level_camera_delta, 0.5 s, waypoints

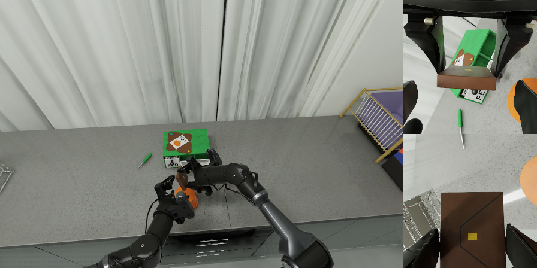R -59 638 361, -77 57 27, 43 79 -43, 58. L -76 623 311, 26 32 91, 42 81 -41, 86. Camera 854, 0 75 66, 100 0 0

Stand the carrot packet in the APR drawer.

R500501500500500500493 L504504516500500499501
